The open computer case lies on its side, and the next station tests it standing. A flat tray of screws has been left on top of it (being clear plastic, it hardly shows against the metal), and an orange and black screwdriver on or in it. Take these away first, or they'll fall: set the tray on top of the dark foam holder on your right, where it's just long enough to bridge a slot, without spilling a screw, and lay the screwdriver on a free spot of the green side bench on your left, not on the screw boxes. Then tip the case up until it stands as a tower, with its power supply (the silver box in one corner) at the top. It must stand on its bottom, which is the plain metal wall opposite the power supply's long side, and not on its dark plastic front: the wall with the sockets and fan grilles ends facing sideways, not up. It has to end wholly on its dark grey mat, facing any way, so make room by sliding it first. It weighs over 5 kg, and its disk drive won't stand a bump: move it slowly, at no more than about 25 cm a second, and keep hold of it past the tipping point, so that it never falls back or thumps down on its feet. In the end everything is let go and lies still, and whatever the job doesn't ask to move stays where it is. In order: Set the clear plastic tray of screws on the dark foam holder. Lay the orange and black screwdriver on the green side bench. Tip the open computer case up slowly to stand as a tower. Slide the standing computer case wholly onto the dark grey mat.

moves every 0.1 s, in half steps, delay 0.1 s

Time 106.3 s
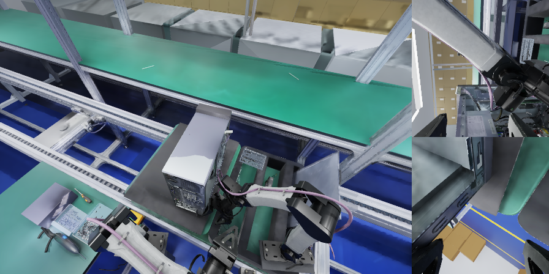C550 R505708304435570470576555466069 L523641280556513582498599486052

R380408613554514548500
R412438591544512535500
R438470570533510520500
R483494542521506508500
R530518515509504495500
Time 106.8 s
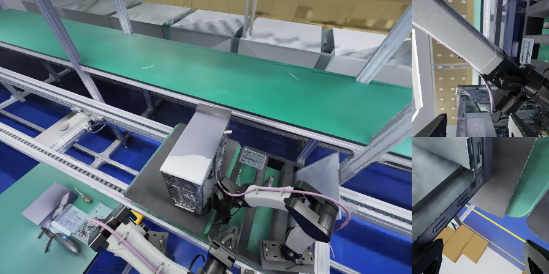C550 R503708305435570471576555464069 L523641280556513582498599486052

R555508504511502495500
R576492493509502495500
R577462491510498499500
R574446493510496501500
R572438494506494499500
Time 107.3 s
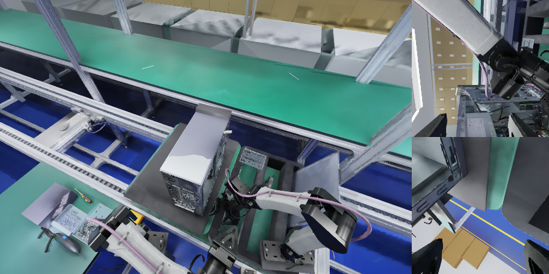C550 R514704305435572476575556463069 L523641280556513582498599486052

R571436488502492496500
R549458486499492494500
R525474489500492496500
R509492491500492496500
R502496496502494498500
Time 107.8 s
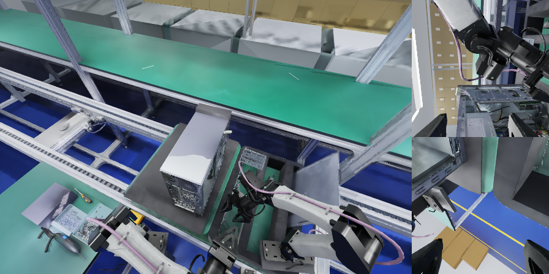C550 R525695304435573477575555464069 L523641280556513582498599486052

R496494502504494500500
R495494507504494502500
R495494509504496502500
R495498505
hold
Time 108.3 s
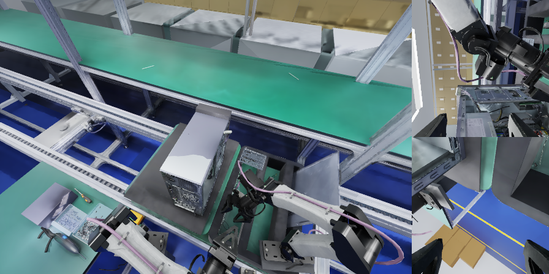C550 R525694304436573476576555466069 L523641280556513582498599486052

hold
hold
hold
hold
hold
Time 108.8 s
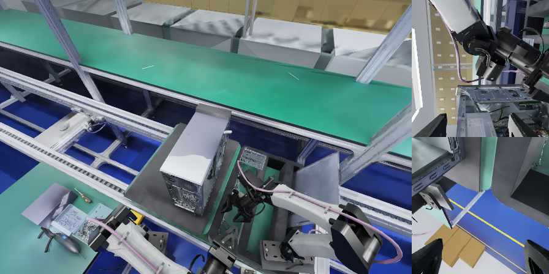C550 R525695304436573475576555466069 L523641280556513582498599486052

hold
hold
hold
hold
hold
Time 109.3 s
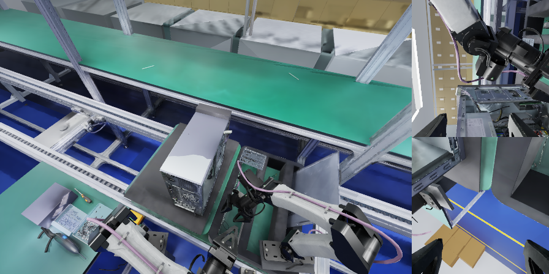C550 R525695304436573475576555466069 L523641280556513582498599486052

hold
hold
hold
hold
hold
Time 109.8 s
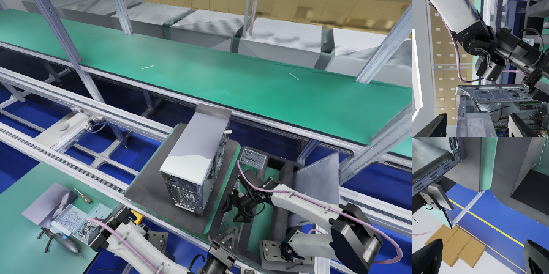C550 R525695304436573475576555466069 L523641280556513582498599486052

done
